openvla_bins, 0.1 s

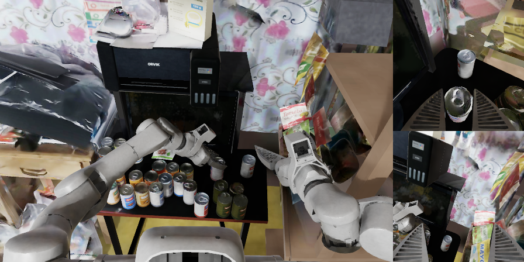R 224 30 864, -6 -37 93, 95 -31 -7, 119. L 88 117 1255, 60 34 73, 44 62 -65, 54. Camera 1040, 2 -73 -68

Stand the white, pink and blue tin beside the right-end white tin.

128 128 128 128 128 128 253 137 127 133 128 123 125 100
